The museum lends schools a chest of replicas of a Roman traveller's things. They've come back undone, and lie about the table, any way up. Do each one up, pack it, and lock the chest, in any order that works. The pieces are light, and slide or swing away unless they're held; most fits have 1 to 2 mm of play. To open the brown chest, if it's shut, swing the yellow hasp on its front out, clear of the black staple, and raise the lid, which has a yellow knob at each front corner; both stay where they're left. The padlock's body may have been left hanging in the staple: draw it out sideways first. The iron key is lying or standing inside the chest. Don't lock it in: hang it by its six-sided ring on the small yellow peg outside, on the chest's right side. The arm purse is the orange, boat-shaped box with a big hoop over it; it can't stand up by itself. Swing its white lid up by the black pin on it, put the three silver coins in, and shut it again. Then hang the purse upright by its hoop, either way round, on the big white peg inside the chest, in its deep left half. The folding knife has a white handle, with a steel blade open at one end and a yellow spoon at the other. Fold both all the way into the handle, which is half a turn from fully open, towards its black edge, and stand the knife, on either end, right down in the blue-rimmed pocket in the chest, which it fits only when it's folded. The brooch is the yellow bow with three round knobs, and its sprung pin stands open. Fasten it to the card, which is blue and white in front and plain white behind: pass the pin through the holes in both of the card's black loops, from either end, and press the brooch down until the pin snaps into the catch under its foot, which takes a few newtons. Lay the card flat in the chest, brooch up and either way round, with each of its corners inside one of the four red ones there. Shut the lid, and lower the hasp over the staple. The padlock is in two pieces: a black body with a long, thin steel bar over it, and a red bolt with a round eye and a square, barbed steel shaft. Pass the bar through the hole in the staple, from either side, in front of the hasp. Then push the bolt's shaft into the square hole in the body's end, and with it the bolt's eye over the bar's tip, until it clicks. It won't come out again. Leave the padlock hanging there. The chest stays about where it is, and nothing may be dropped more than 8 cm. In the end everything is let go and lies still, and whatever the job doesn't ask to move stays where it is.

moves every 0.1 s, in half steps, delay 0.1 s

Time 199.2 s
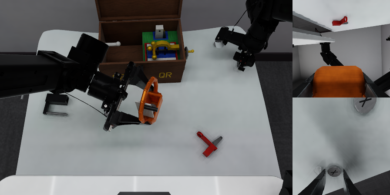C565 R577673360500600499548501588020 L505636305589537473531495595072

R499502498500500500490
R499502498500500500490
R499502496500500500490
R499474496
R499448496
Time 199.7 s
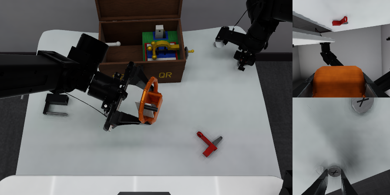C565 R577673360500600499548501588020 L505636305589537473531495595072

R499452498
R500472504
R498494501
R499496503
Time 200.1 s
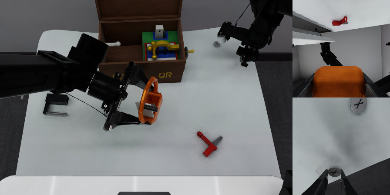C565 R577667360500600498548502588020 L505636305589537473531495595072

R499496503
R498496501
R499496503
R499496503
R498496501
R499494503
R499496503
R499496503
R499496503
R480464486505492513490
R460432468507484525490
R437416455510480533490
R424424445510480533490
R426442444509482529490
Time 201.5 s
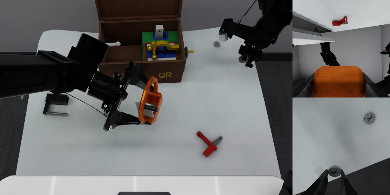C565 R568655351484599501540505592020 L505636305589537473531495595072

R434450454507484525490
R441456462508488521490
R442458459508488521490
R440458458508488521490
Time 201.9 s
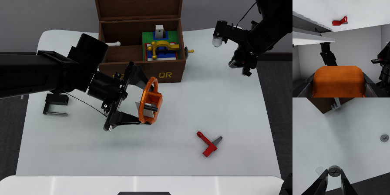C565 R558647341472596502531507595020 L505636305589537473531495595072

R440456458508488521490
R440456458508488521490
R441458456506490521490
R442458458506490521490
